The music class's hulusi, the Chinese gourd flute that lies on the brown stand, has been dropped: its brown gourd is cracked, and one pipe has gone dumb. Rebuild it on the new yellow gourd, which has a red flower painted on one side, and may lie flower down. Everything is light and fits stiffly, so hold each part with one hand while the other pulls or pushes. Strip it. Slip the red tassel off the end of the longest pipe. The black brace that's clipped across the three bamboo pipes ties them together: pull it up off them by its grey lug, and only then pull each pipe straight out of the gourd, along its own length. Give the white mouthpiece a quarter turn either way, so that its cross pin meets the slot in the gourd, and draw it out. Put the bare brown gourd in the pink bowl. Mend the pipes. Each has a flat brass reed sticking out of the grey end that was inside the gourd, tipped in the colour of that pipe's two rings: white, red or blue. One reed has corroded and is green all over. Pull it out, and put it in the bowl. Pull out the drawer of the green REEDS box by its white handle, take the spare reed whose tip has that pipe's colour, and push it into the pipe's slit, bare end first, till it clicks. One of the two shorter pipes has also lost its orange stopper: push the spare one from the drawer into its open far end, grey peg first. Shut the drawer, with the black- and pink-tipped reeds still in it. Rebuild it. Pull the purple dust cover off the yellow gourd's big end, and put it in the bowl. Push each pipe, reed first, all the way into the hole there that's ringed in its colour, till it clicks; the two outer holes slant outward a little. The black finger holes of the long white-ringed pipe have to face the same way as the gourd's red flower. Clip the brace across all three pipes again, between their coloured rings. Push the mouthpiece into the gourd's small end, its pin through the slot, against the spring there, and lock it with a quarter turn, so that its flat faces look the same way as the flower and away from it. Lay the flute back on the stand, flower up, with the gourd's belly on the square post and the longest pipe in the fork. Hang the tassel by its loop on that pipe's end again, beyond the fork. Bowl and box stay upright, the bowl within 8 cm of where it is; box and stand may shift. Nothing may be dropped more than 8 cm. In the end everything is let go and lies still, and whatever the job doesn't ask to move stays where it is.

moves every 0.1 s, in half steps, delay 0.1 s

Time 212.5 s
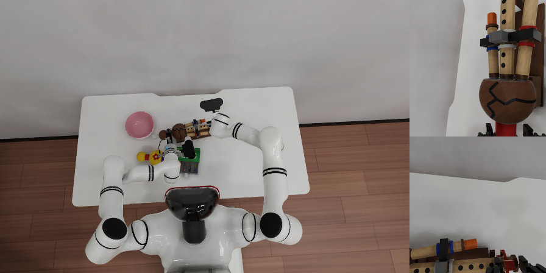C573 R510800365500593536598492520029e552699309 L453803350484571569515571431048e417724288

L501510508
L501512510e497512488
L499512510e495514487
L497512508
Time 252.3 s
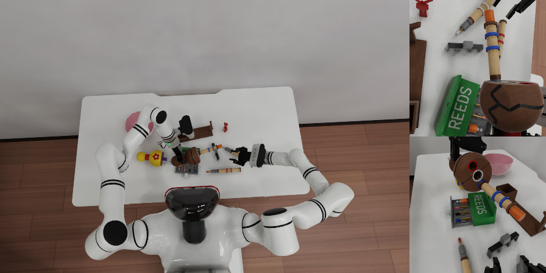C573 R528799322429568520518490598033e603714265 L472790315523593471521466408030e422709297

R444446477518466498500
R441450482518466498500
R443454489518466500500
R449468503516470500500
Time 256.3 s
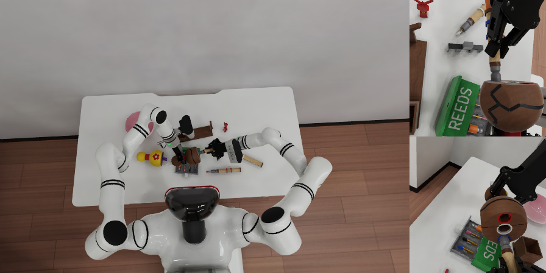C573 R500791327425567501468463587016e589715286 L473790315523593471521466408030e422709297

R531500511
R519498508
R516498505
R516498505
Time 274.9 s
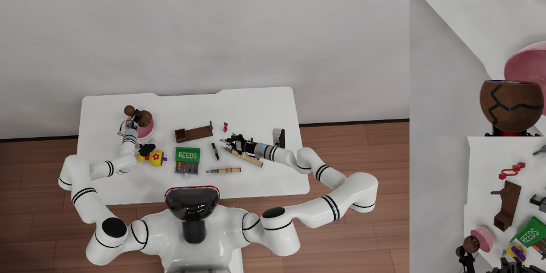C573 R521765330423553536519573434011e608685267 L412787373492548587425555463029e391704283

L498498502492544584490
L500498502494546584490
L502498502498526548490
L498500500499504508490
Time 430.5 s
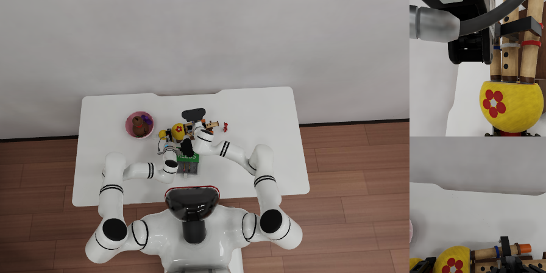C573 R485794360489587549598500522013e544723299 L452806354487570570515571431029e417720290

R500510502
R502508500
R500504498
hold
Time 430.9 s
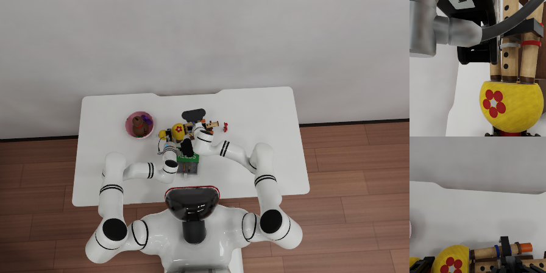C573 R486796360489586549598500522013e545722299 L452806354487570570515571431029e417720290

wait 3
R498508498
R498514500
R500516498
R500516498
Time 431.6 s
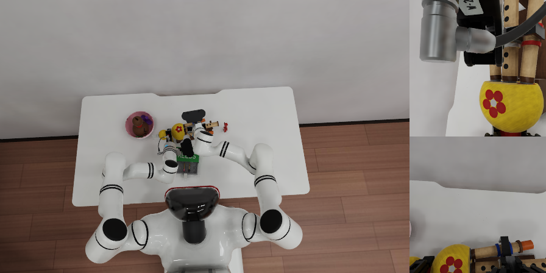C573 R485797360489586549598500522013e545722299 L452806354487570570515571431030e417720290

R500510500e495490506
R502510500e495488508
R500510502500500498490
R500508502
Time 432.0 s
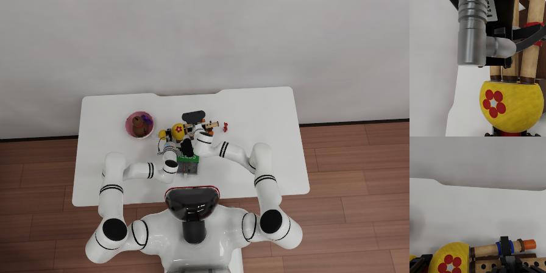C573 R485800360489586549598500522013e544722299 L452806354487570570515571431030e417720290

R500504500
R500504498
R500504498
R500504498
R500504498
R500504498
R500504498
R500504498
R500504498
R500504498
R500504498
R500504498
R500504498
R500504498498500500520
R502504498498500500520
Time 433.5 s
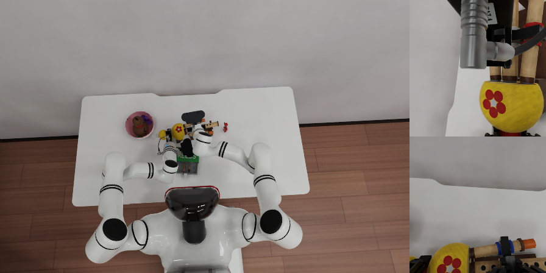C573 R485800360490587549598499522014e544722299 L452806354487570570515571431030e417720290

R502502498500500500516
hold
hold
hold
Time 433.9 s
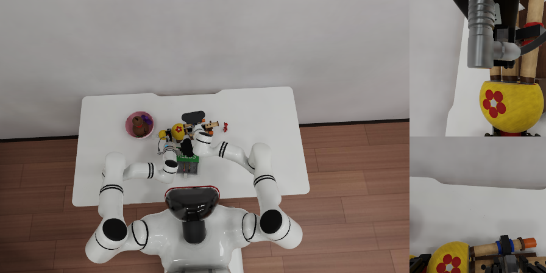C573 R485801360490587549598500522031e544722299 L452806354487570570515571431030e417720290

hold
R503482492
R504464482
R530464485496498500500
R555472491492496499500
R552482501
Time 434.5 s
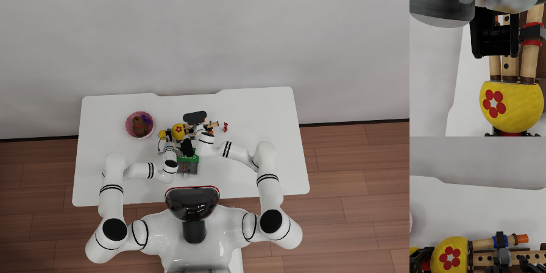C573 R489795357489588547597499524031e549720300 L452806354487570570515571431030e417720290

R548494504496498500500
R558500505492494499500
R575500515492498499500
R543498510
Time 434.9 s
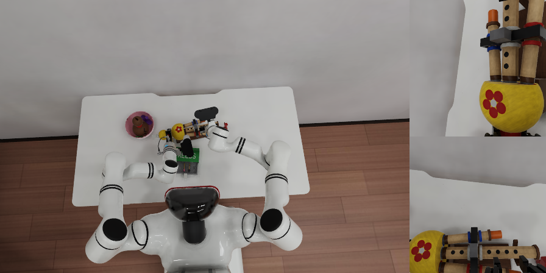C573 R501794358489590542596499527031e559718301 L452806354487570570515571431030e417720290

R541500508494498499500
R550500507492494499500
R563500514494500499500
R547500508494500499500
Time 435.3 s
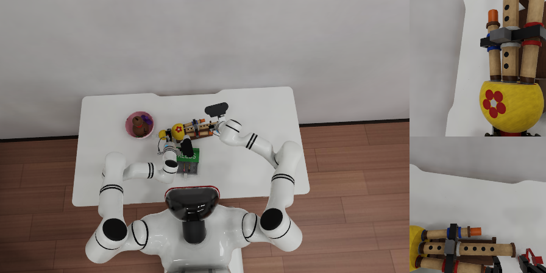C573 R512794359489592538595499530031e567715300 L452806354487570570515571431030e417720290

R535500507
R529500507498500500500
R526500504496500500500
R520498506
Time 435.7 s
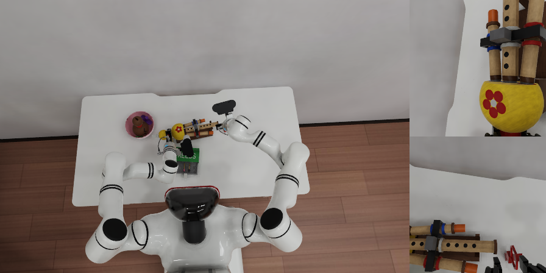C573 R519794360490593535595499531031e571714299 L452806354487570570515571431030e417720290

R518498506498500502500
R516500503
R516500505
R514500503498500500500
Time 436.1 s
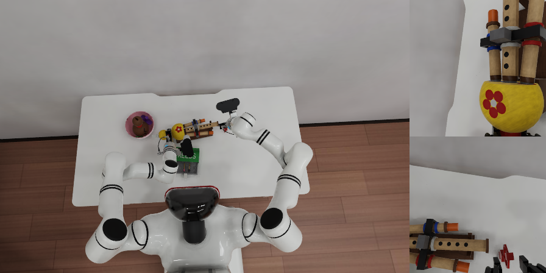C573 R523794361489594533595500531031e573713299 L452806354487570570515571431030e417720290

R512500503
R508498503
hold
hold
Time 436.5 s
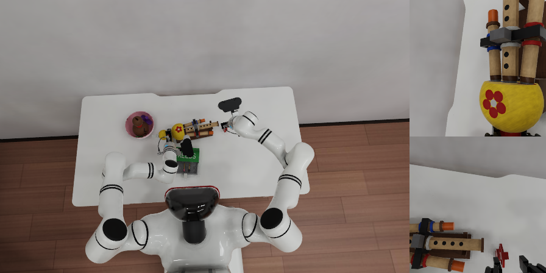C573 R525794361489594532595500531031e574712299 L452806354487570570515571431030e417720290

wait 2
R498516504
R495528508
R497534506
R500520504
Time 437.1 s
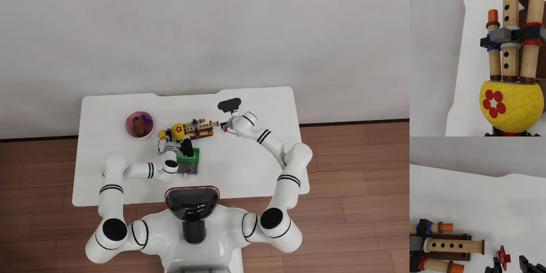C573 R524797362489594533595500531031e573714298 L452806354487570570515571431030e417720290

R500516502
R498516504
R498518504
R497516506
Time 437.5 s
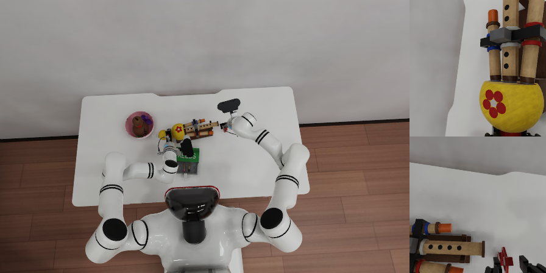C573 R524801363489594532595500531031e571715298 L452806354487570570515571431030e417720290

R497514506
R497514506
R498512504
R498506502
